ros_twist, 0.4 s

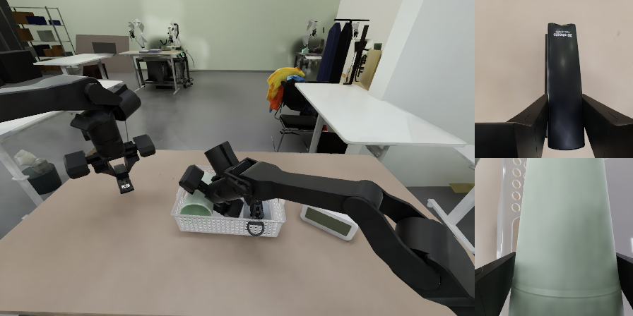R 446 108 49, 44 60 -67, -5 -72 -69, 75. L 465 321 131, 26 18 -95, 58 -82 1, 24. Camera 33 13 468, 83 -2 -56, -1 -100 1

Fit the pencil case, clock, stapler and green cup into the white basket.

right_twist: {linear: {x: 0.000, y: 0.001, z: -0.002}, angular: {x: -0.01, y: 0.01, z: -0.01}}
right_gripper: {position: 0.054}
left_twist: {linear: {x: 0.000, y: 0.000, z: 0.000}, angular: {x: 0.00, y: 0.00, z: 0.00}}
left_gripper: {position: 0.003}
